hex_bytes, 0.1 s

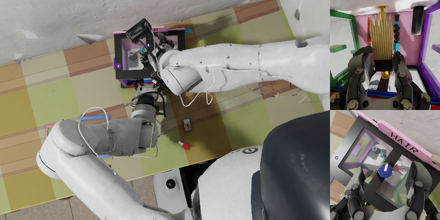R -56 954 280, -41 76 50, 78 0 63, 80. L -61 1075 229, 9 39 92, -99 -4 11, 34. Camera 1185, -1 100 8, 100 1 0

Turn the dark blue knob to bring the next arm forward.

80080080080080080055F8008008007FF8208019B6
